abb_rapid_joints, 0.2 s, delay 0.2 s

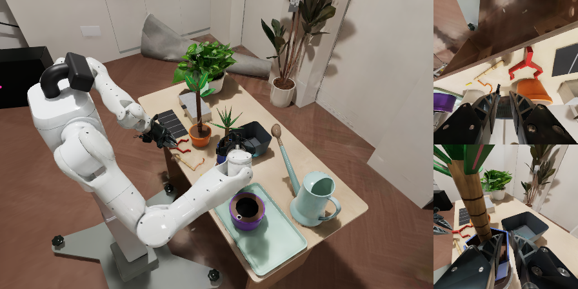R joints -64 -45 76 -87 23 26 64, 508 -170 221, 38 79 -47, 90 -44 -1, 13. L joints 55 -34 -9 -132 97 -20 -59, 336 62 85, 61 -25 -75, 37 93 0, 17. Camera 83 -829 1082, 31 59 -74, 89 -46 0
T_ROB_R: MoveAbsJ [-63.9,-44.6,75.5,-86.8,22.7,26.4,63.7], vmax, fine, tool0;
T_ROB_R: g_MoveTo 13.4;
T_ROB_L: MoveAbsJ [54.7,-33.8,-8.8,-132.1,97.5,-20.4,-58.6], vmax, fine, tool0;
T_ROB_L: g_MoveTo 16.9;

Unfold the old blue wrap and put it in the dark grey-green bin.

T_ROB_R: MoveAbsJ [-63.7,-44.6,75.4,-86.6,22.6,26.4,63.7], vmax, fine, tool0;
T_ROB_R: g_MoveTo 0.0;
T_ROB_L: MoveAbsJ [49.7,-40.7,-11.8,-131.0,90.6,-27.1,-62.5], vmax, fine, tool0;
T_ROB_L: g_MoveTo 8.8;
